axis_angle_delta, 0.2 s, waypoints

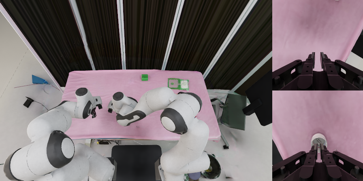R 360 118 80, 0 0 -100, 95 -30 0, 7. L 358 324 139, 0 -1 -100, -93 -36 0, 14. Camera -104 24 1199, 54 -2 -84, -1 -100 2

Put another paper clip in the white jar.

right position: 0.1 -0.1 0.0; rotation: -0.94 -0.35 -0.04 0.3; gripper: 0.0
left position: 0.0 0.0 0.0; rotation: 0.82 0.33 -0.46 0.1
